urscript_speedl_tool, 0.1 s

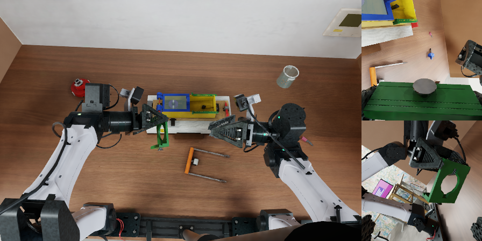R 106 565 262, -100 1 8, 6 82 57, 87. L -54 617 310, 91 37 19, 41 -88 -22, 76. Camera 836, 2 89 45, 100 -2 0

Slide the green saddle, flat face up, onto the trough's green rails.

speedl(in_tool([0.018, -0.005, -0.009, 0.11, 0.13, 0.08]), a=5) # right
rq_move(4) # right
speedl(in_tool([0.038, 0.078, 0.091, -0.46, 0.09, 0.16]), a=5) # left
rq_move(156) # left
